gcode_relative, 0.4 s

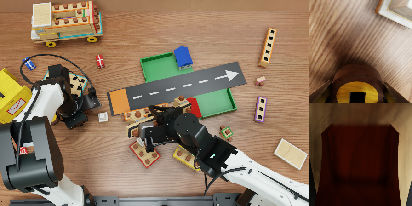R 264 39 173, 63 64 -43, 60 -7 80, 27. L 291 297 25, -4 -2 -100, -86 -50 5, 51. Camera 31 40 899, 34 -1 -94, -2 -100 0

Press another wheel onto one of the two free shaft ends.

T1 G91 G1 X-28.6 Y-2.9 Z-12.7 A-14.8 B-25.8 C5.2 S0.0
T2 G91 G1 X-17.1 Y-79.2 Z62.5 A0.7 B-5.2 C-21.9 S10.4
